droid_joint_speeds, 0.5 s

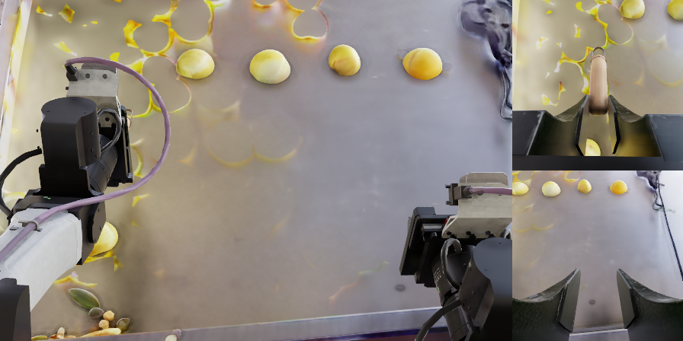R joints -5 80 32 35 -5 -1, 412 -228 149, 98 1 -22, 1 -100 0, 48. L joints -3 115 74 15 -1 -1, 559 179 106, 90 -4 -43, -4 -100 1, 23. Camera -1 1 852, 57 -2 -82, -1 -100 2

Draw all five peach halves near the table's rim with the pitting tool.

[0.00, 0.00, 0.00, 0.00, 0.00, 0.00, 0.46, -0.04, 0.44, 0.48, 0.12, 0.01, 0.01, 1.00]
